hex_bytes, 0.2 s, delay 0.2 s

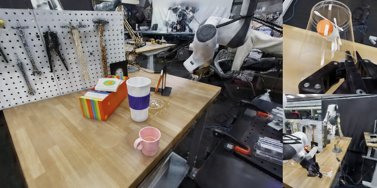R 342 283 760, 31 73 61, 89 0 -45, 10. Camera 346, -1 46 89, 100 2 0

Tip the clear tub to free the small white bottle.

7EE7FC8107F29CC7E1FFF
